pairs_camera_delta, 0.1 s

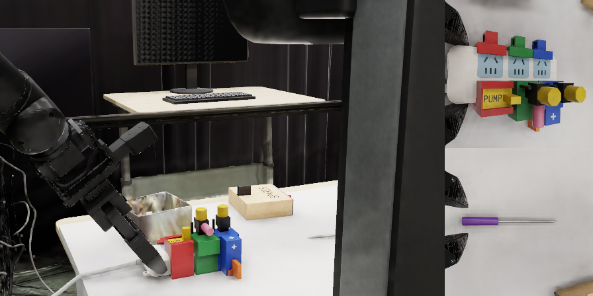R 323 119 1071, -30 94 18, -11 -22 97, 33. L -109 191 926, 54 74 40, 39 20 -90, 69. Camera 400, 0 -98 -21

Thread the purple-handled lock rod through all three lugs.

R: position x=+3 y=+0 z=+1 rotation rx=+0.1 ry=+0.3 rz=-0.2 grip=-1 | L: position x=+0 y=+0 z=+0 rotation rx=+0.1 ry=+0.0 rz=+0.0 grip=-41
